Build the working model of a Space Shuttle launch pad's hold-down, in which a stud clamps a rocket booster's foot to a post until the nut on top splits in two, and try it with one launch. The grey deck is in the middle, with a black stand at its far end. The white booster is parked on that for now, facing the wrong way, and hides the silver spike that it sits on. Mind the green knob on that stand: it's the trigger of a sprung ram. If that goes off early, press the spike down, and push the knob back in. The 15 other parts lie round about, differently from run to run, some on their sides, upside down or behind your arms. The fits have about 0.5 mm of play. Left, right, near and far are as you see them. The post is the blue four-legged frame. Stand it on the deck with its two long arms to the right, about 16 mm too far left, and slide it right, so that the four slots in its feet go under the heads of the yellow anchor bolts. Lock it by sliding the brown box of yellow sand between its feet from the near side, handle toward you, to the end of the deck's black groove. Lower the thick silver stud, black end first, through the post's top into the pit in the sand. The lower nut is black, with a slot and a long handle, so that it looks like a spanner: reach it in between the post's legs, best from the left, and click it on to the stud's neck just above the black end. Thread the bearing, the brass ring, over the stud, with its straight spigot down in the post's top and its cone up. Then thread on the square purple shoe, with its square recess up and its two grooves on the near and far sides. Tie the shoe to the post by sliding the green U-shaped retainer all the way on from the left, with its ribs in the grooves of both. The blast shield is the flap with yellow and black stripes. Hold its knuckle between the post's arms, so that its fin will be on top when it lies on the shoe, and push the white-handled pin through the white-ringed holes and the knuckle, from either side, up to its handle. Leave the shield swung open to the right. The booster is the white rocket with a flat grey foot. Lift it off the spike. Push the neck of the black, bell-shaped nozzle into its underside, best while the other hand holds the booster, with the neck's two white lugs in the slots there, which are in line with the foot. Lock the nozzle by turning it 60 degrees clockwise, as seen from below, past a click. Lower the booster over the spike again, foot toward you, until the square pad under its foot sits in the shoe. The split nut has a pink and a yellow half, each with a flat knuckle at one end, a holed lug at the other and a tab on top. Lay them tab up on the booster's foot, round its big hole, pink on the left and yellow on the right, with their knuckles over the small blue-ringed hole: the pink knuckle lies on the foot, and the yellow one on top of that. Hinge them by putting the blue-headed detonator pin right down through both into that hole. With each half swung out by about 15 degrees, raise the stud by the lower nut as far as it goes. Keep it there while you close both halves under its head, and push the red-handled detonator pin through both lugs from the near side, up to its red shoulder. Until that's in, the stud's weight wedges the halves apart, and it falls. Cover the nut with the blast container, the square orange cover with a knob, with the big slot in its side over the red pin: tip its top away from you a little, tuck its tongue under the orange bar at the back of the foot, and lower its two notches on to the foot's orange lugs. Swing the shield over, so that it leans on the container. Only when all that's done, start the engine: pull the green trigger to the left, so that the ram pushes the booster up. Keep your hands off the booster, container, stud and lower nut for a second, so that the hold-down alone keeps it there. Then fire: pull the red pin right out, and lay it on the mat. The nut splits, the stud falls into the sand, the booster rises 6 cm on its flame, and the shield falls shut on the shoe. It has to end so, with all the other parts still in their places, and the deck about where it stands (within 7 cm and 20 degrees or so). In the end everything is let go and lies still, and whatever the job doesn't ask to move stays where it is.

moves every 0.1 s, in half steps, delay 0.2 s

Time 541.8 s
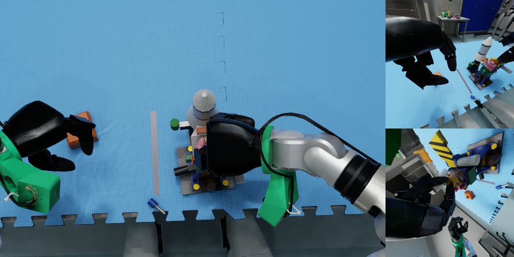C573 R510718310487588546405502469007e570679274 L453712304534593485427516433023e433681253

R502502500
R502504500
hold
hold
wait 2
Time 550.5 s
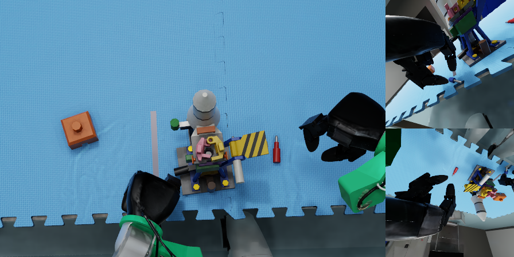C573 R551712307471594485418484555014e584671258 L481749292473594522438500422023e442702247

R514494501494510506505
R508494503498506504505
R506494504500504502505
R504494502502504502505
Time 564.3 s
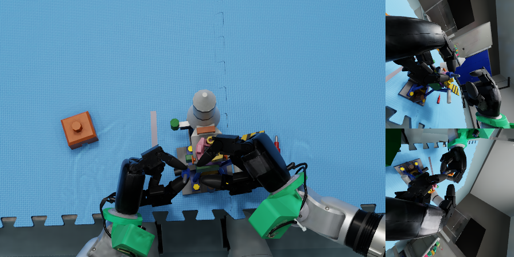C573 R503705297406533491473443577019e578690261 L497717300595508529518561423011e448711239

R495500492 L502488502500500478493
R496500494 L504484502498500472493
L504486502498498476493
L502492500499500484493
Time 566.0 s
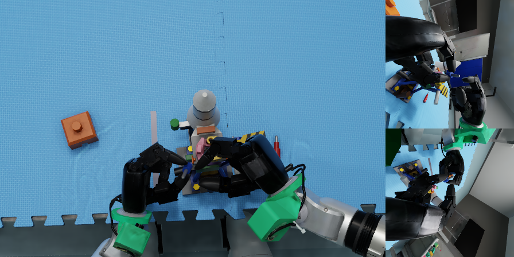C573 R502705296406533490471442576019e577691261 L498713301595488530531555423011e453713240

R484504501504502496500
R484504501
R482504501504500496500
R488504501506500496500
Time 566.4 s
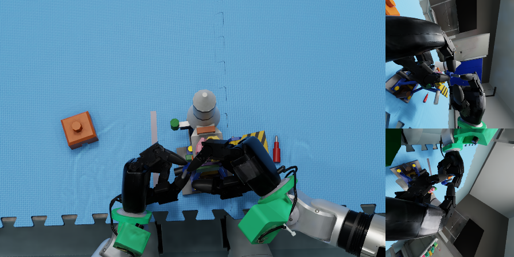C573 R499706296407534490471442576019e576692262 L498713301595488530531555423011e453713240

R488504503
R488506503
R486506503
R494504504
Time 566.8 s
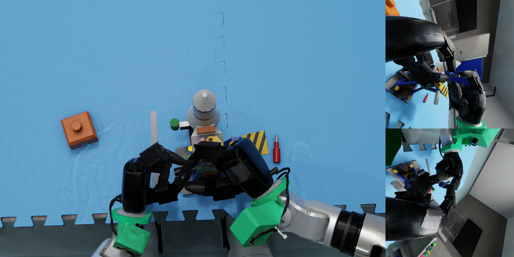C573 R496707295407535491470440575019e574694263 L498713301595488530531555423011e453713240

R498500504
hold
hold
hold
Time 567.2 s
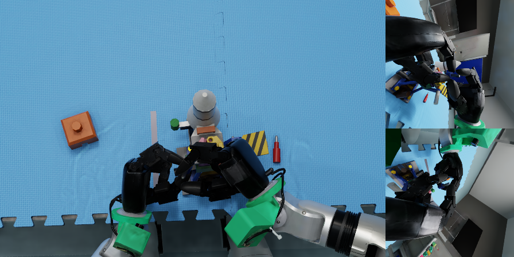C573 R495707295407535491470440574019e573695263 L498713301595488530531555423011e453713240

hold
hold
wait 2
R500500500500500500478
R500500500500500500478
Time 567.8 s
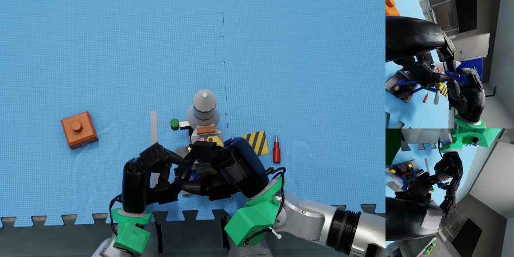C573 R495707295407536491470440574019e573694264 L498713301595488530531555423011e453713240

R500500500500500500487
hold
hold
hold
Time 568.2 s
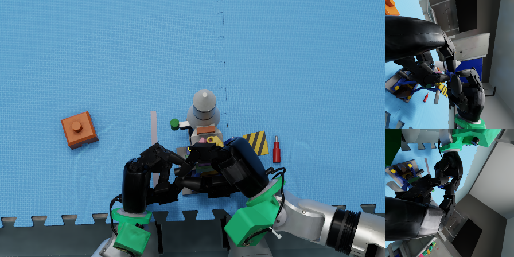C573 R495707296407536491470440574005e573694264 L498713301595488530531555423011e453713240

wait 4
L500500500500500500522
L500500500500500500522
L500500500500500500516
L500500500500500500511
L500500500500500500509
L502500500500500500507
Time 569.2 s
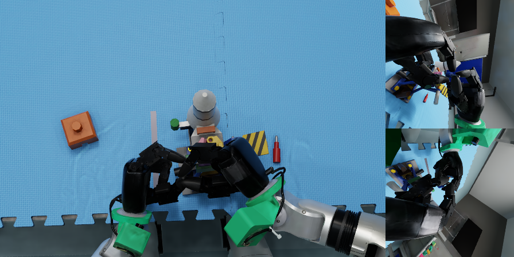C573 R495707296407536491470440574004e573694264 L498713301595488530532555423019e453713240

L502500500500500500506
L500500500500500500505
L500502498500500500505
L500500498500500500505
L500500500500500500505
L502500500500502500505
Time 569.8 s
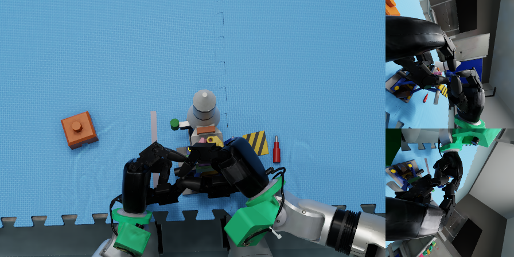C573 R495707296407536491470440574004e573694264 L498713301594488530532555423022e453714240

L502502500500502502505
L500502500500500500505
L500500500500500500505
L500500500500500502505
L502500500500500502505
L502502500500500502505
L502504502500500502505
L500504500500500502505
L500502500500502502505
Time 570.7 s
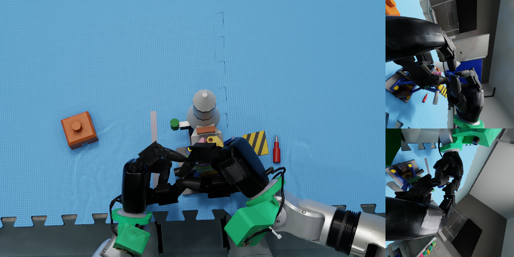C573 R495707296407536491470440574004e573694264 L498713301594487530532555423022e453714239

L502500500500502500505
L502500500500502500505
L502500500502500500505
hold
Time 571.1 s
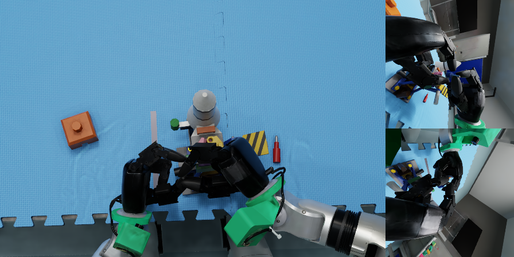C573 R495707295407536491470440574004e573694264 L498713301594487530532555423023e453714239

hold
hold
hold
L488502497
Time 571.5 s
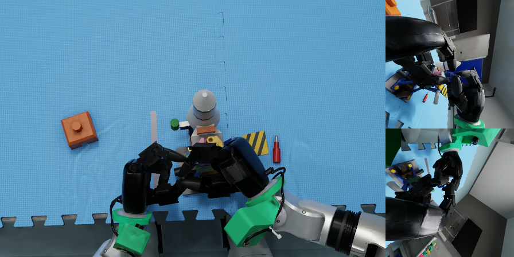C573 R495707295407536491470440574004e573694264 L498713301594487530532555423023e453714239

L477502492
L471502492
L478502496
L482500497
L480504497
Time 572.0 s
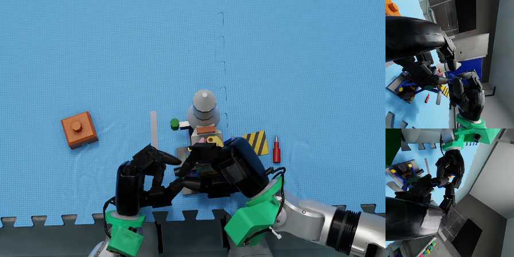C573 R495707295407536491470440574004e573694264 L495713299595488530531556423023e452713239

L478504496
L478502496
L478502496
L480502497
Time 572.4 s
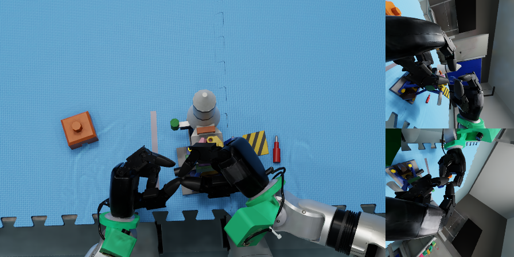C573 R495707295407536491470440574004e573694264 L493714299595487529531556423023e451713238

L486502499
L492502499
L494502502
L494502502
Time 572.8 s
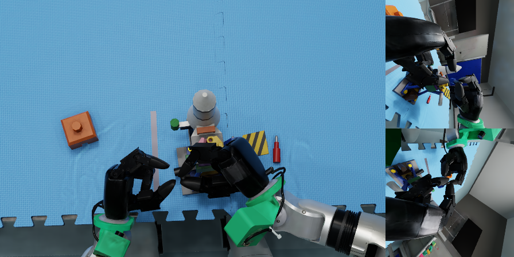C573 R495707295407536491470440574004e573694264 L491714298595487529531556423023e450712237

L494502502
L494502502
L496500502
L496500502
L496500502
L496502502
L496502502
L496502502
L496502502
R500492500514496497500 L476498504488508505508
R500486500529492492500 L455496507475518512508
R502484500539488491500 L453494511467526514507
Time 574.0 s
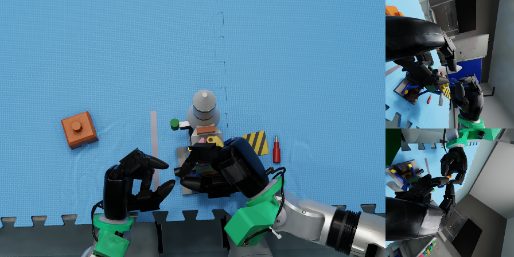C573 R495707296407536491470440574004e573694264 L490714298595488529530556423023e448711237

R502488500543488489500 L463494513465526511506
R502492498543488489500 L469494514465524509506
R500494498543488489500 L475494512463526511506
R502496500543488491500 L479494514463526511505
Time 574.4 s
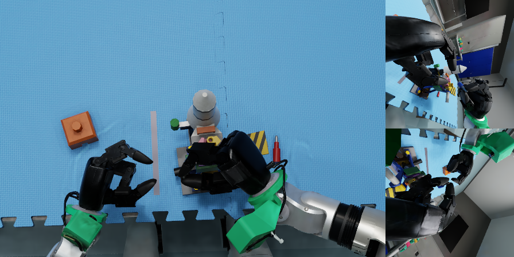C573 R495705295410543494461427556004e573692265 L483713299599502515513544411025e439703238

R502498502543488491500 L481494515465526513505
R502500502543488491500 L483494515465524511505
R502502500543488491500 L483494515465524513505
R502502500543488491500 L485494515465524513505
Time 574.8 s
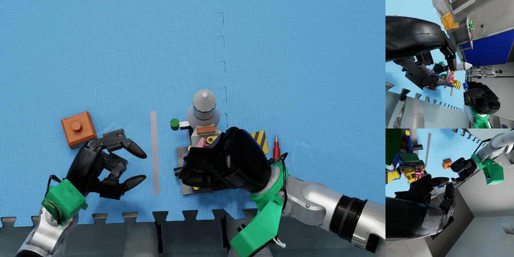C573 R495704295413549500453418533004e573691266 L480713300599512496493525404026e434695242

R502502500541488491500 L485494515465522515505
R500504502541488489500 L487496515465522515505
R500506502541488491500 L489492517467522516505
R502508502543490491500 L491492517465522515505
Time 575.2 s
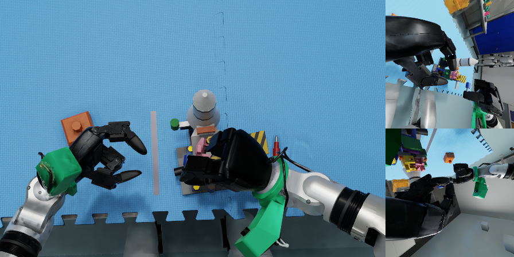C573 R496704295416553506447416510004e572690268 L479712301596517478477508403026e433690246

R502510502543490491500 L493494516463522515505
R502510502543488491500 L497494516465522515505
R502510504543488491500 L501494518467522516505
R502514502541488491500 L505494516467522516505
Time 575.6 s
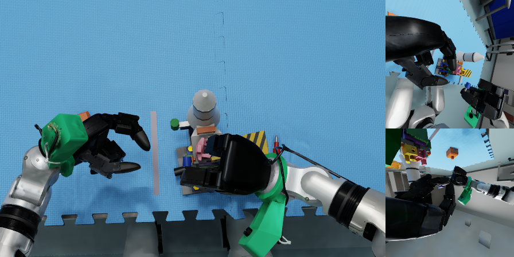C573 R496706294419556514442421481004e571689269 L480711303587520455458483411026e435685255

R500516502541490491500 L503492518467520518500
R500520504543490491500 L507494519467520518500
R502522506543490491500 L509496519466518520500
R502516506529494494500 L519494517469518516500
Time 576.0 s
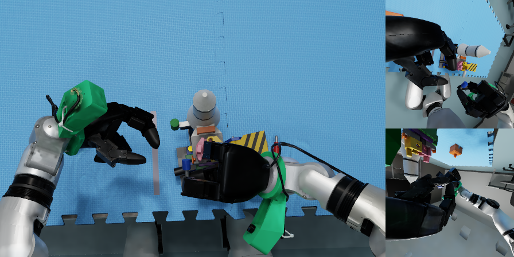C573 R496709294420557522440432458004e570688270 L483710305576518437446462425027e443683265

R502506506514498497500 L515492517473514516500
R500498504 L517492513477512512500
R498496504 L508494507487504509500
R498496504 L500496502494498506500
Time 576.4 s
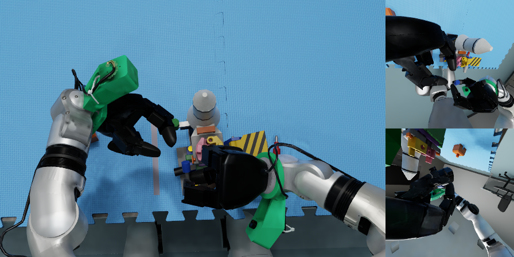C573 R496712294422556527440442445004e569688271 L489710306563511423439445443027e455681274

R498496504 L498492498
R500496504 L514494495496500502500
R500496504 L514492495
R500496504 L514492497
